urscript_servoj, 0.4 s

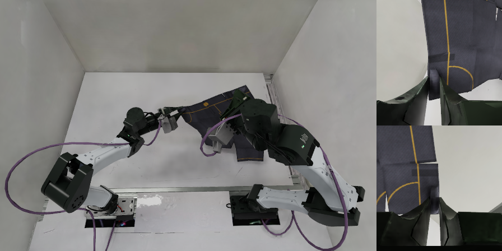R joints 55 62 93 -59 34 -108, 252 -167 458, 87 27 -40, 15 64 75, 12. L joints -34 81 41 45 35 38, 326 5 270, 38 -92 6, -68 -32 -65, 14. Camera -133 8 955, 49 -4 -87, -3 -100 3
servoj([0.9618, 1.0872, 1.6201, -1.0282, 0.5967, -1.8790]) # right
rq_move(221) # right
servoj([-0.5852, 1.4082, 0.7223, 0.7877, 0.6170, 0.6611]) # left
rq_move(215) # left

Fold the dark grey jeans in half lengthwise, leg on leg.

servoj([0.9786, 1.0842, 1.6243, -0.9533, 0.6811, -1.7935]) # right
rq_move(255) # right
servoj([-0.5683, 1.3944, 0.8672, 0.6709, 0.6376, 0.8226]) # left
rq_move(255) # left
